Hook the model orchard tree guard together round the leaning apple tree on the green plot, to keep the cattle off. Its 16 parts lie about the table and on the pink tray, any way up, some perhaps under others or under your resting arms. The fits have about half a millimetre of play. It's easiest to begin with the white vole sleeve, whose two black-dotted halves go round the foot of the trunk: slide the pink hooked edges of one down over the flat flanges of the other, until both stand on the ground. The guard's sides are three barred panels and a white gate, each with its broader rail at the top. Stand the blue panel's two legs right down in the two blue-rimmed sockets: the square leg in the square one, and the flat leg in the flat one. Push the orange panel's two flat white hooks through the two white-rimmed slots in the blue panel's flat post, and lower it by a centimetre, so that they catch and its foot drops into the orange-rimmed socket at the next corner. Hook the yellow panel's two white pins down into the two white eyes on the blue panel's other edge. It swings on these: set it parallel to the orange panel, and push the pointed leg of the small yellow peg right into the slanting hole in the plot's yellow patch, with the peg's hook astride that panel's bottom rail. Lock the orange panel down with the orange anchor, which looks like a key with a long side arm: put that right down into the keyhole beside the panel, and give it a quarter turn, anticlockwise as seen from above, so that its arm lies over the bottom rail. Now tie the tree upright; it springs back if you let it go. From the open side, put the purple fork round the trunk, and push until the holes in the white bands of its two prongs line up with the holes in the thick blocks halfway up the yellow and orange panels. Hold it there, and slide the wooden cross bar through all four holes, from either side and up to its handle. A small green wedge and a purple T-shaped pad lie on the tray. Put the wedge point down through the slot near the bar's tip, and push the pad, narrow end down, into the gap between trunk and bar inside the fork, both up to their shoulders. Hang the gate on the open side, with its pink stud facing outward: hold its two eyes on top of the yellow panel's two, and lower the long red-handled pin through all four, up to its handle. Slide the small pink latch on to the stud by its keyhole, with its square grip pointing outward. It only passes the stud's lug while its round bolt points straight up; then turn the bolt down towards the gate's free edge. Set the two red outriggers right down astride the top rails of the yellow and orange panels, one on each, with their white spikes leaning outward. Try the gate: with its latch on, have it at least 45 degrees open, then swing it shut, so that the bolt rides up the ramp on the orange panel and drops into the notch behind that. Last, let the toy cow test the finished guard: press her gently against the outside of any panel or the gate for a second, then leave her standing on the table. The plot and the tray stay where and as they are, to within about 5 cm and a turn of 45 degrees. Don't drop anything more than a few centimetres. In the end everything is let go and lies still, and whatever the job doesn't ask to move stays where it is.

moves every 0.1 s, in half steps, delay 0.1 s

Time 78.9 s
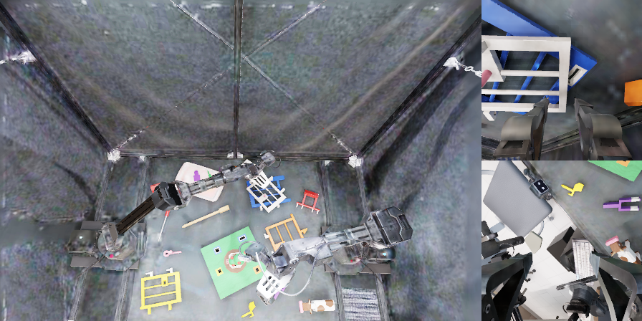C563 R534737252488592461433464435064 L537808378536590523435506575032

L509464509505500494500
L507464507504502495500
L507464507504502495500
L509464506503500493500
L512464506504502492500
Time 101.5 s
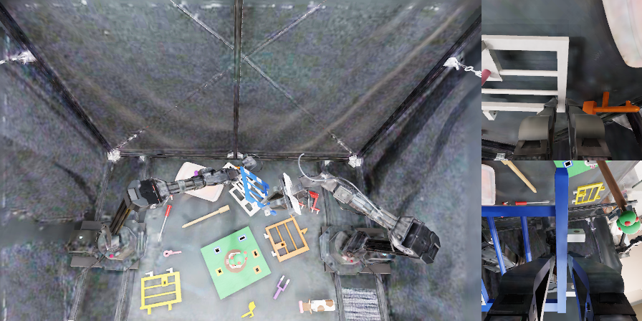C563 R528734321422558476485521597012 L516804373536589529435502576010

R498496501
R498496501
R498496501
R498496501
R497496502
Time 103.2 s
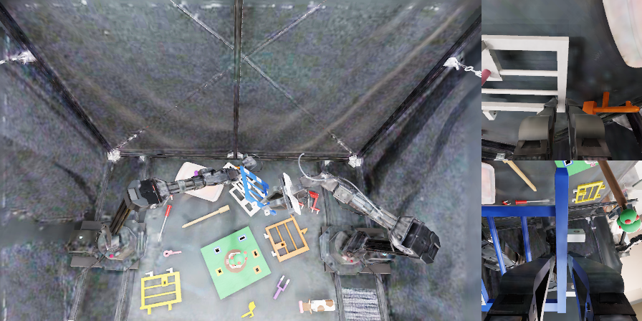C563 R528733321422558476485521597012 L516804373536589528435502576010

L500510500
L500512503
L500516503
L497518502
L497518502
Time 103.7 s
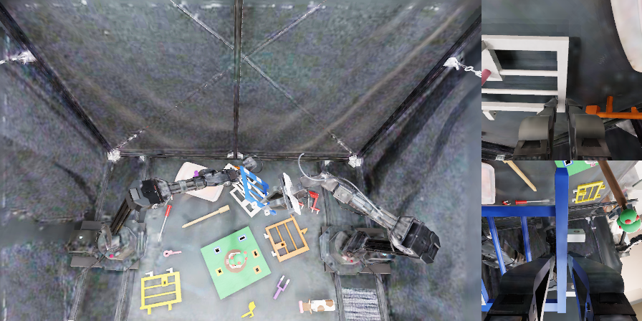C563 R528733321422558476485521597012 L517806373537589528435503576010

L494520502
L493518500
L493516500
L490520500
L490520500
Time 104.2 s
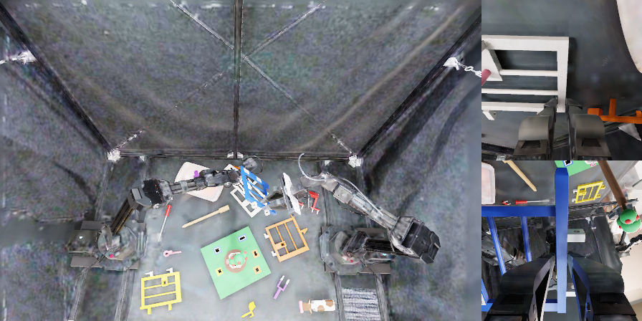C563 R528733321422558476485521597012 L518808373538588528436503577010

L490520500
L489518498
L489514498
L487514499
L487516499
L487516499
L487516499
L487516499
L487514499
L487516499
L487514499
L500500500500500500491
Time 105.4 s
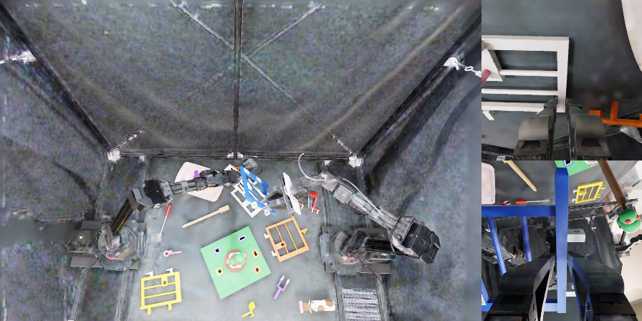C563 R528733321422558476485521597012 L518809373538588528436503577010

L500500500
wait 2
L500500500500500500523
L498502501500500500523
L500500500500500500517
L501496502
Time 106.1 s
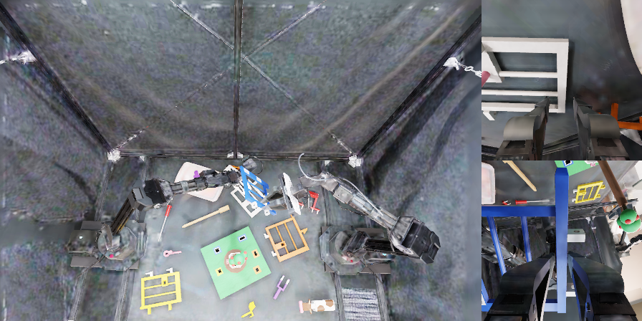C563 R528733321422558476485521597012 L518810373538588528436503577030

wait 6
L501496502
hold
L501496502
hold
hold
R502516499500504503490 L493476493
R505530497497510507490 L483454487
R513546493495514506490 L477428482
R516554491495516506490 L478408479500498497500
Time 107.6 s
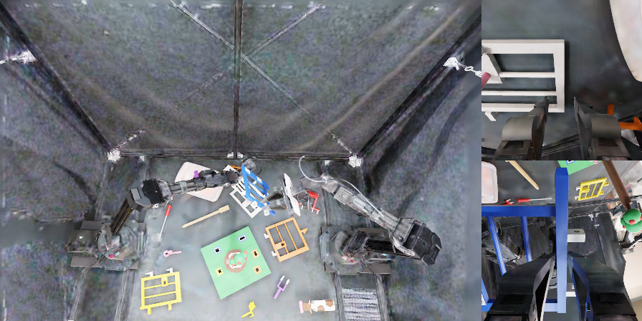C563 R529736322419555480490521597012 L515806372537589528435503576031

R517552490495514506490 L480408480
R510538490497508502490 L476410477494492499500
R506522491 L473412475490486500500
R504514492 L471410477489482498500
R503512490 L486432483493490497500
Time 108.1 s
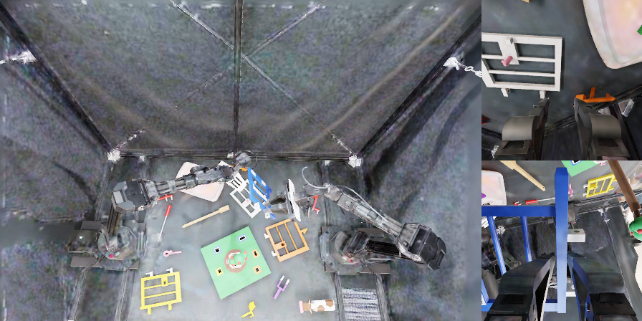C563 R530741322416552485496523597012 L508790369533591526429506570031

R503512493 L483432483490488497500
R503512493 L474422481488482497500
R503512493 L470412482488478497500
R503512493 L467410482486476498500
R503512493 L462414478484476499500
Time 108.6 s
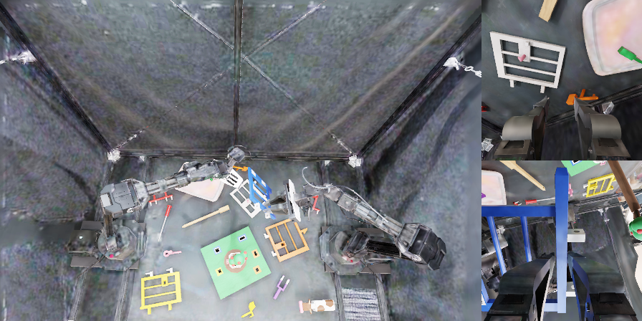C563 R530741322416552485496523597012 L503779364529593521421511560031

R503510493 L465418478486478498500
R501506494 L465418478486478498492
R502504496 L465416476484476499492
L468420476484478499495
L475418476484478494500
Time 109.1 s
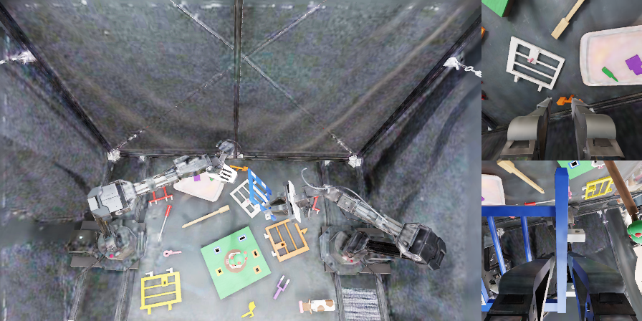C563 R531743321416552484496523597012 L494764359523596513411516543024

L479414474483476493500
L483416476483480493500
L499416478483482490500
L515414480482480486500
L520422483485482486500
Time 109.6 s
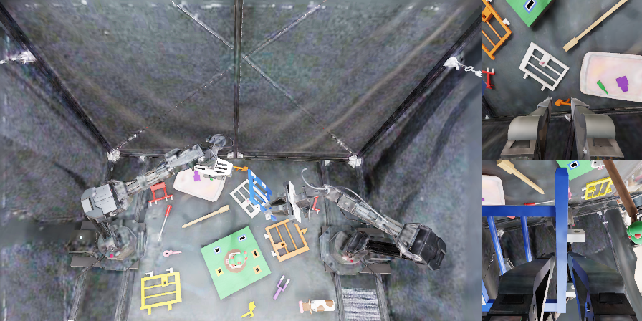C563 R531743321416552484496523597012 L492746352527596503406526523024

L532430490484484484500
L547436493482486481500
L548444495483486483500
L548440495482486481500
L548436495479484478500
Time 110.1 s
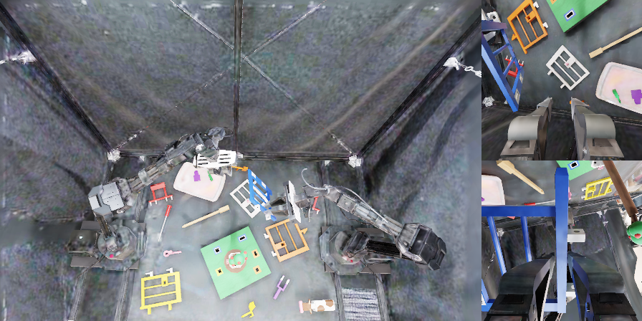C563 R531743321416552484496523597012 L500731350539592495408540507024

L536450499483488483500
L532454500481486484500
L533454498478484484500
L528462497483488487500
L526490499489492491500
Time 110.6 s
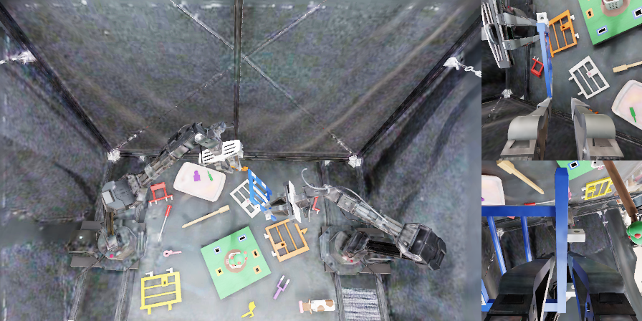C563 R531743321416552484496523597012 L507721349551585488414550491024

L528508495493496493500
L528516495494498495500
L524524495494498499500
L521524492
L519522489496500501500
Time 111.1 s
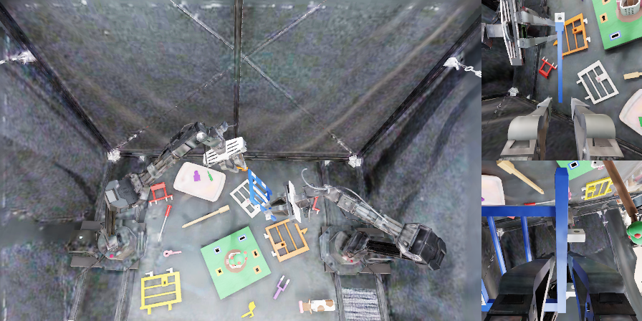C563 R531743321416552484496523597012 L512721350556582487417554484024

L521520488494500499500
L521522488
L518518487
L513516488
L511512487
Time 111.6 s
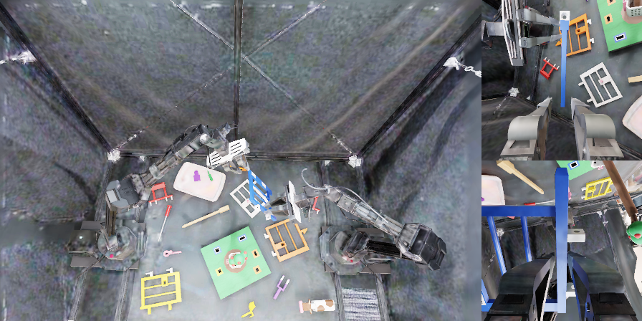C563 R531743321416552484496523597012 L514723349557581486418554483024

L507510490
L507510493
L507510490
L507508490
L506508491
L507508490
L506506488
L506508488
L506506491
L505506489
L505506489
L505504489
L506506491
L506506491
L505504489
L504504492
L505504489
L505504489
L505504489
L505504489
L505504489
L505504489
L505504489
L504504492
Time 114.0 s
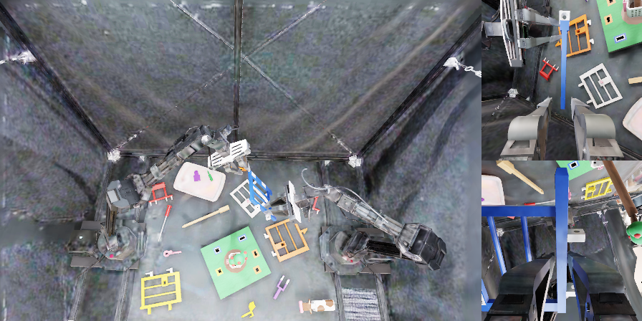C563 R531743320416552484496523597012 L515724349556581485418554483024

L502504496
L502506499
L502506499
hold
hold
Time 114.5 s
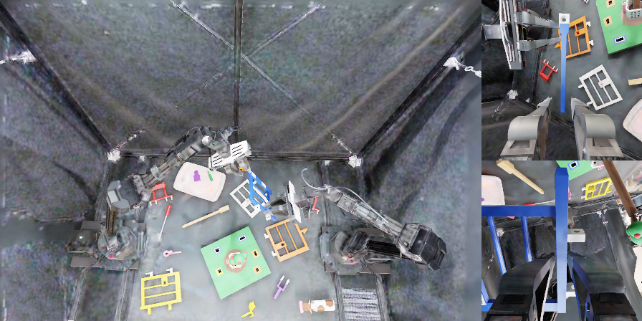C563 R531743320416552484496523597012 L515725348556581485417554483024

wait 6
L503506500
L507510500
L507510500
L507512500
L509512499
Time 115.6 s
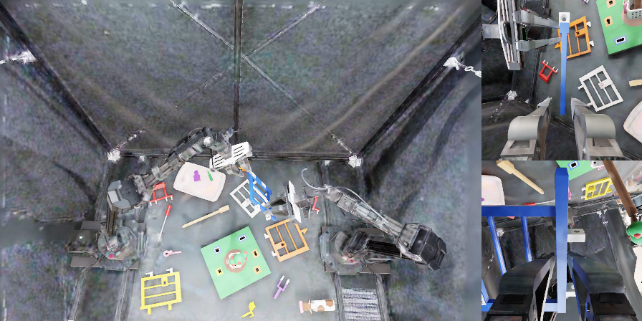C563 R531743320416552484496523597012 L516727348556581484417553483024

L506510498
L507512500
L507512500
L507510500
L506508498
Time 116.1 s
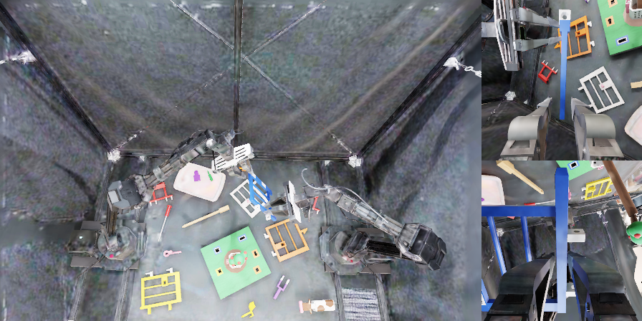C563 R531743320416552484496523597012 L518729347556581484417553482024

L508512497
L507510500
L508510497
L507512500
L507512500
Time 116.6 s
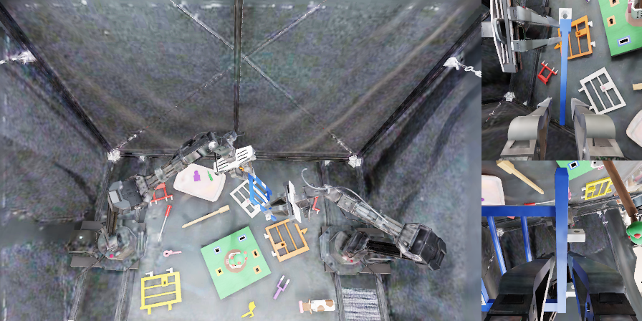C563 R531743320416552484496523597012 L520731347556581484417553482024

L507508500
L503506500
L503504500
hold
hold
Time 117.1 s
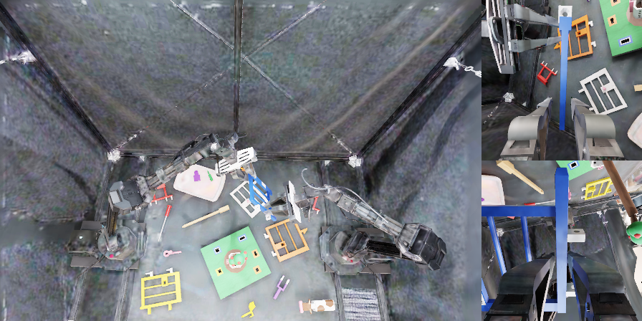C563 R531743320416552484496523597012 L521733346556581484417553482024

hold
hold
hold
L498496501
L498496501
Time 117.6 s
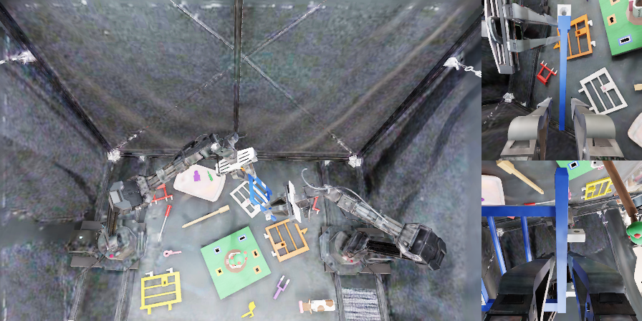C563 R531743320416552484496523597012 L521733347556582484417553482024

L498496501
L498496501
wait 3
L498498501498500501477
L498498501498500501477
L501496502500500500490
L501498504500498500494
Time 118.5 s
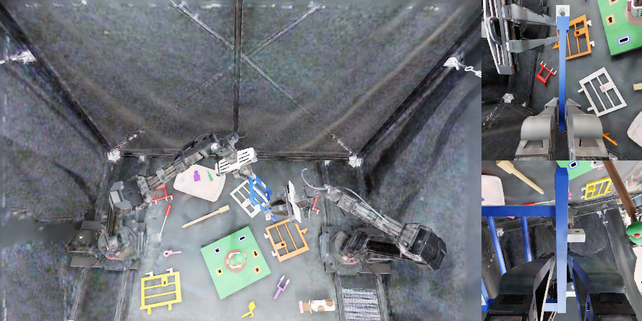C563 R531743320416552484496523597012 L520733346555582484417553483007

L501498502499498498494
L501498502499498498494
hold
L501498504
L501498504
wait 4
R497500500500500500525
R499500498500500500525
R497500500500500500519
hold
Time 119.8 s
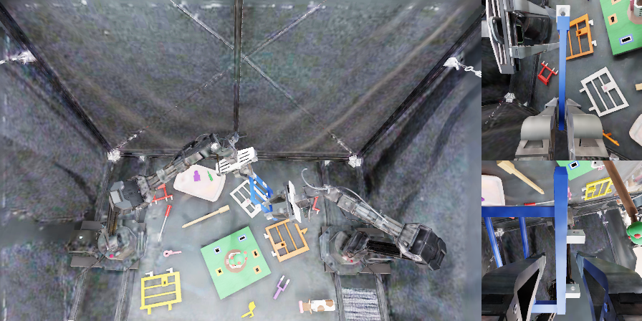C563 R531743320416552484496523597035 L521733347556581484417554483007

hold
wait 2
R518488504
R535476507
R548468512
R552466517
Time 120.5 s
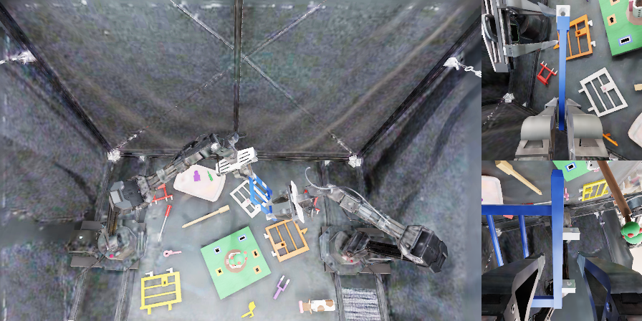C563 R535741320417553483494523597035 L521733346556581484417553483007

R534474513
R514484510
R503492508
R502490506
R502494506
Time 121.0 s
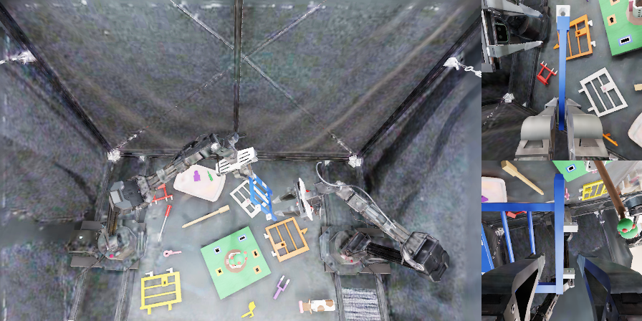C563 R539738321417553483495523597035 L521733346556581484417553483007

R500492507
R500492507
R500492507
R500492507
R500492507
R500492507
R501496504
R501498504
R501498504
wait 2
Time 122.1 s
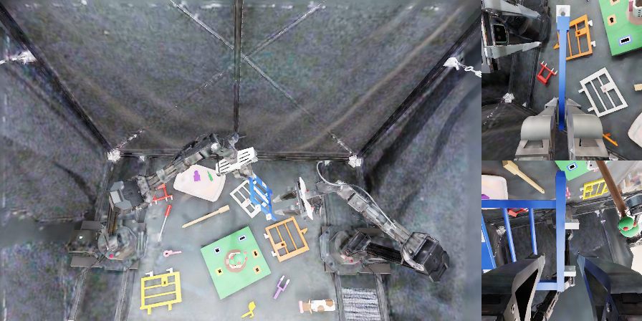C563 R540738322416552484495523597035 L521733346556581484417553482007

hold
R512484503 L495508486509514506494
R526470506 L492518469515528511494
R534468510510494493500 L491522460519536513494
R538476512520490486500 L497524451521540512494
R533492511526486481500 L497528451522542514494
R528506512530486481500 L496530454520540515494
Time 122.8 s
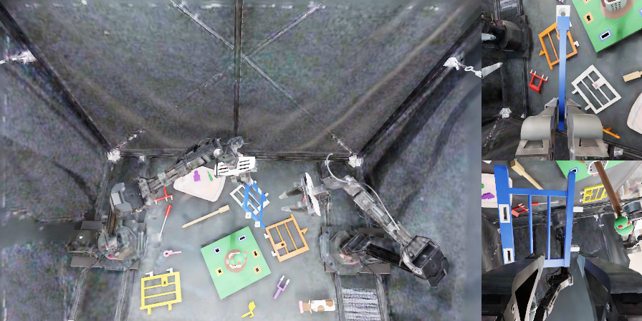C563 R546732324421559485492515599035 L517737340544588483412546510007

R523514515532484480500 L495528455519540516494
R520516518533484477500 L496528454519540516494
R518518519531484478500 L496526454519542513494
R516520516531482478500 L495524452519542513494
R516520518531482478500 L494522450518542514494
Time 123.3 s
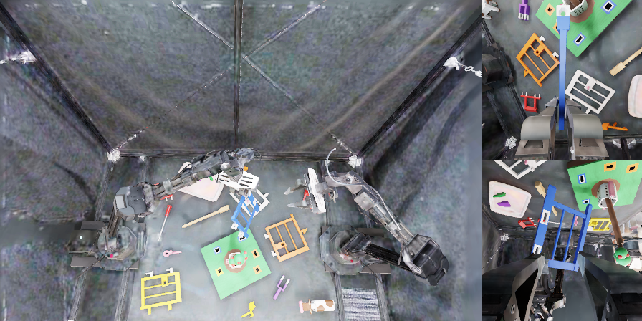C563 R551735328432573493483494598035 L514741330530594485416533542007

R514518520531482478500 L494524447518542514494
R509512513521488485500 L496522446518542514494
R502506503511492492500 L496520446518540514494
R500504500505494497500 L495520442518542514494
R499504498 L497518438518542514494
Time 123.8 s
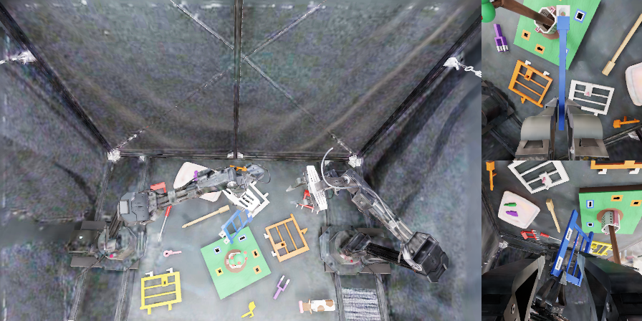C563 R553737331440580499476483595035 L511745319515598490430518569007

R499504498 L496522436518542514494
L496526439516538516494
L500522458513526511494
L501528474507518507494
L502532486505512504494
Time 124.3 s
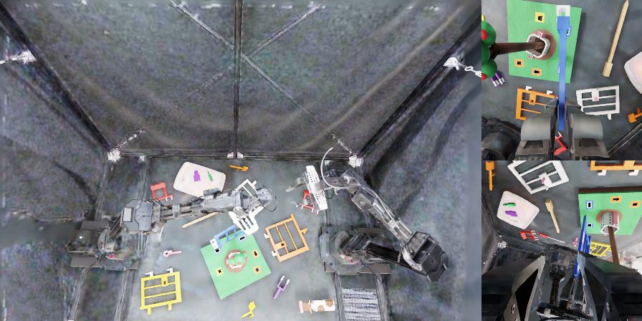C563 R553737331440580498475483595035 L509748309505600496448506585007

L502538489505510504494
L500528486504508502494
L497516485506508501494
L496510488504508499494
L496510488503508500494
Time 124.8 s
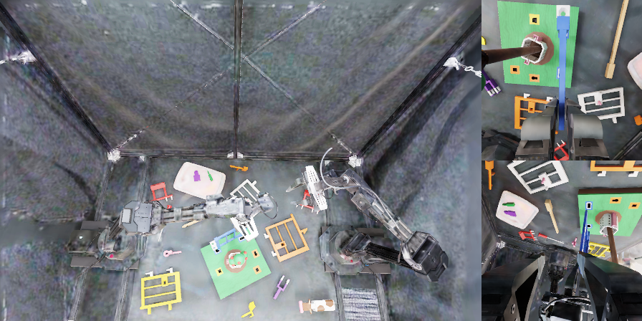C563 R553737331440580498474483595035 L509756307502600498452503588007

L499508488503508500494
L497510490503506500494
L499506488503506500494
L499500491
L499494496
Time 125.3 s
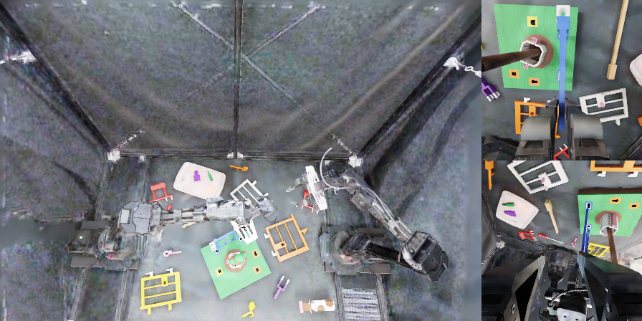C563 R553737331440580498474483595035 L509758306501600499454502589007

L499494496
L499494496
L499494496
L499494496
L499494496
L499494496
L498494494
L499494496
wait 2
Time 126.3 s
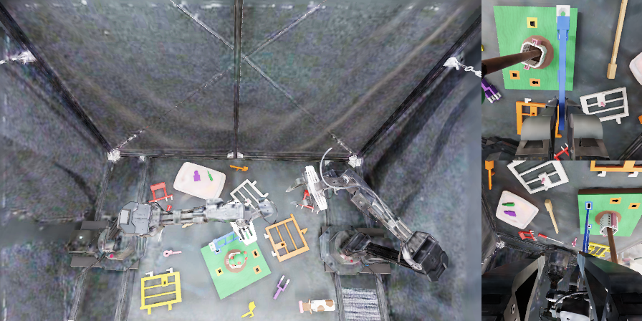C563 R553737331440580498474483595035 L509757306502600499455501589007

hold
L500506500
L500512500
L500510500
L500512500
L500514500
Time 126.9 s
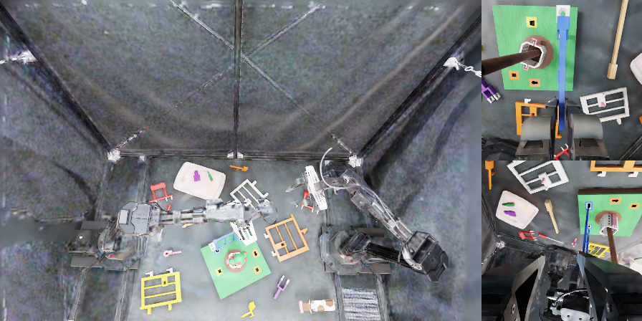C563 R553737331440580498474483595035 L509759306502600500455501589007

L500514500
L500514500
L500512500
L500510500
L500508500
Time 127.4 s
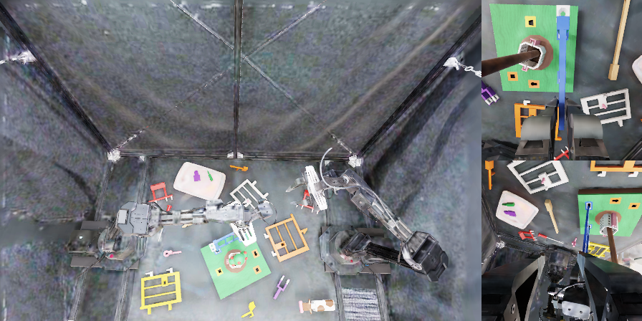C563 R553737331440580498474483595035 L509761306502600500455501589007

L500506500
L500506500
hold
hold
hold
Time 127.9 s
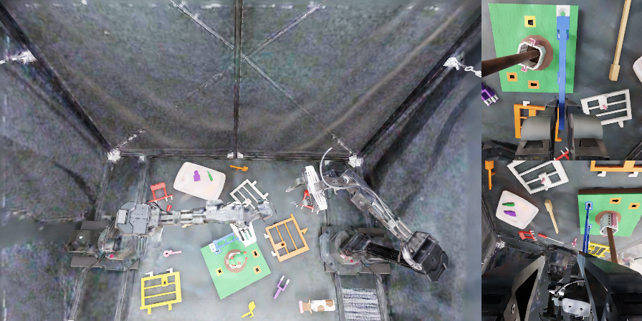C563 R553737331440580498474483595035 L509762306502600500455501589007

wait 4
L500504500
L500506500
L500508500
L500508500
L500512500
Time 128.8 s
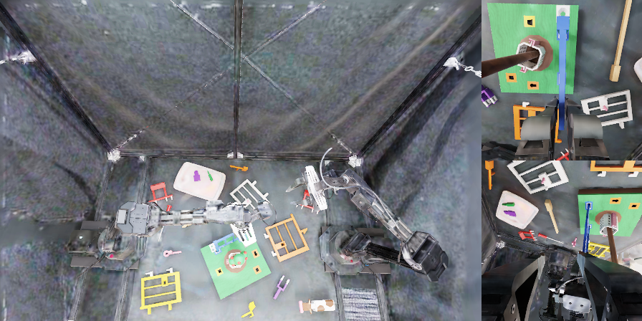C563 R553737331440580498474483595035 L509764306502600500455501589007

L501514502
L500512500
L501514502
L502520503
L502518503
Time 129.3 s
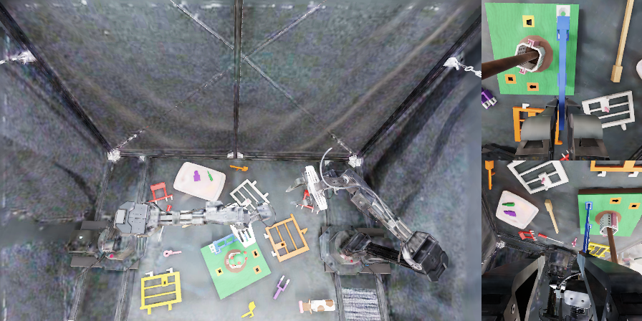C563 R553737331440580498474483595035 L508766305502600499456501590007

L502518503
L502520503
L502518503
L502516503
L502516503
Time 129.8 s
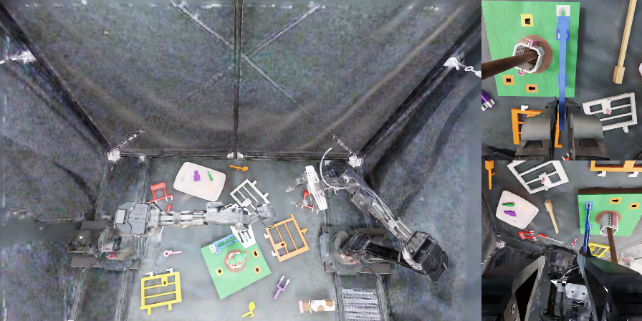C563 R553737331440580498474483595035 L509769305502600500456501590007

L501516504
L501514504
L501514504
L500514503
L501512504
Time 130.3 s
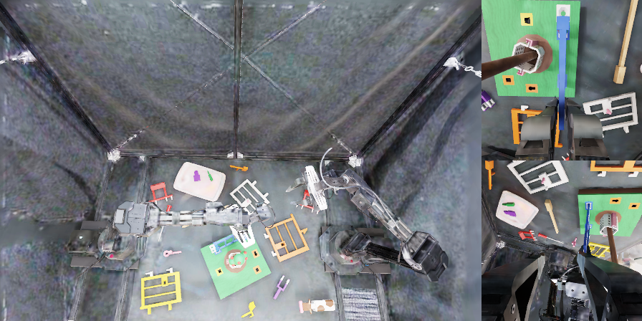C563 R553737331440580498474483595035 L509769305503600500456502590007

L501512502
L501512502
L501512502
L501512502
L501512502
L501512504
L501512502
L501512502
L501512504
L501512504
L500500500500500500494
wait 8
L501500502500500500523
L500502500500500500523
L501502502500500500517
hold
hold
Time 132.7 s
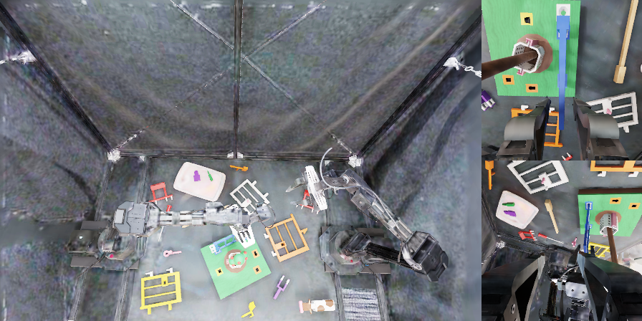C563 R553737331440580498474483595035 L509769305503600500456502590029

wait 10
R500508490506486501500 L500476500
R501520484512472499500 L497452500
R503526480512466499500 L500426497
R503530480509468499500 L502416496500502497500
R504528482506474498500 L502418496502504499500
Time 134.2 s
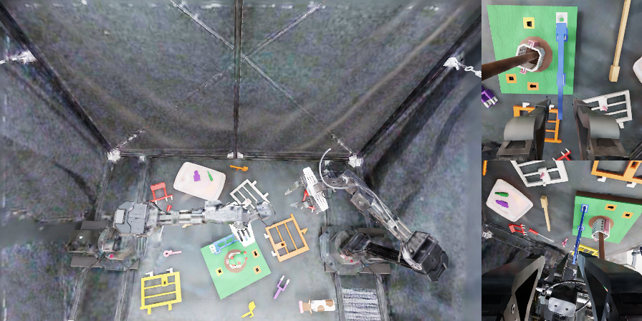C563 R553739328440580494456474586036 L508759306502600500456501590029

R505530479509470499500 L485430479503518500500
R504534478510464497500 L468438462507534503500
R503526483506476498500 L475458461504528502500
R503528480506474498500 L469460461504528499500
R504530478510466500500 L462464464506534498500
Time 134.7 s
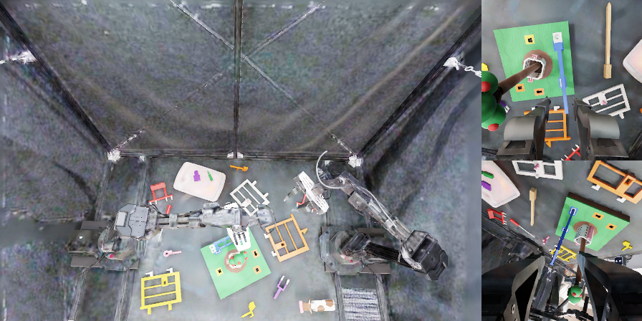C563 R553744325442580488439467572036 L503751301498600503471497596029

R503534473512460499500 L449472460507540500500
R505536472512460499500 L446484455507544503500
R503538470512460499506 L449496456508544504511
R503538470512460499506 L451504456508542504511
R503536470512460499500 L453510455505542504506
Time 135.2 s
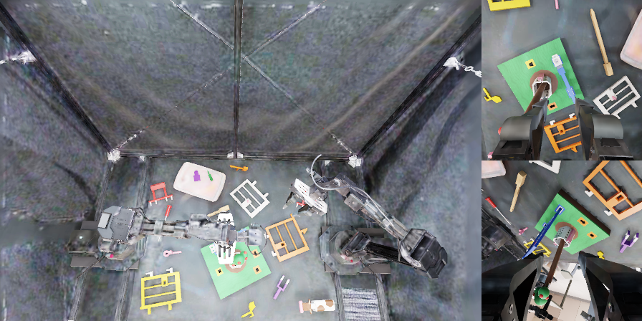C563 R554749320446582480422460548039 L494749293496600509500491600036

R503536470513460498500 L456516453505542504500
R503536470513458498500 L458524451503544505500
R505536469513458498500 L459530450505544507500
R506536471513460498500 L461534449505544507500
R507536473513460498500 L461536449503544505500
